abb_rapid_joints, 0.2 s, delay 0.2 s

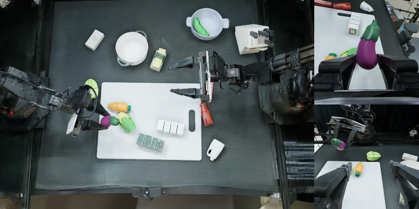R joints -7 -6 63 -8 -57 4, 16 -59 189, -1 100 -4, 100 1 1, 61. L joints -17 -23 68 2 -14 -18, -96 150 122, -26 -82 -52, -96 15 24, 32. Camera -281 -12 1048, 25 0 -97, -2 -100 -1
T_ROB_R: MoveAbsJ [-6.6,-5.6,63.3,-7.7,-56.7,3.7], vmax, fine, tool0;
T_ROB_R: g_MoveTo 61.0;
T_ROB_L: MoveAbsJ [-16.8,-23.0,68.2,1.8,-14.4,-17.7], vmax, fine, tool0;
T_ROB_L: g_MoveTo 32.0;

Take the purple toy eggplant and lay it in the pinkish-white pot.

T_ROB_L: MoveAbsJ [-10.2,-12.8,66.3,1.8,-32.9,-15.6], vmax, fine, tool0;
T_ROB_L: g_MoveTo 19.8;
